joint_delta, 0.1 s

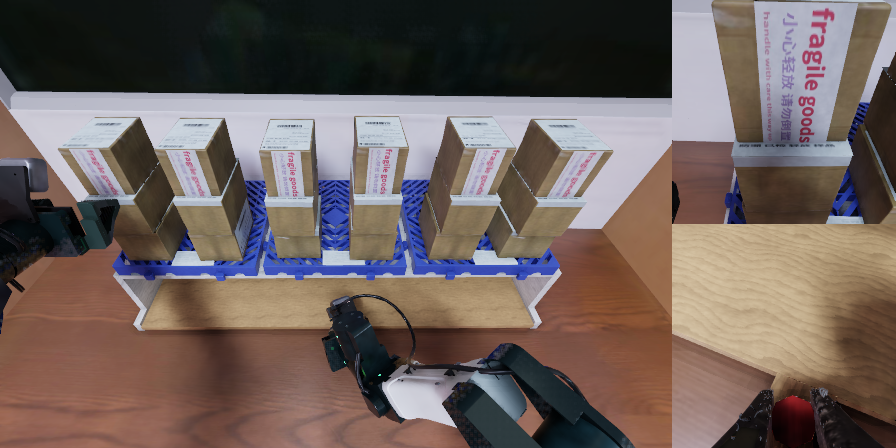R joints 39 112 47 25 11 8, 386 10 46, 72 33 -61, 42 -91 0, 19. L joints 33 79 75 -13 33 7, 403 404 399, 97 0 -24, 0 -100 1, 96. Camera 48 6 713, 71 2 -70, 2 -100 0

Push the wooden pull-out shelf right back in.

R490514517501493490490 L500500500500500500501
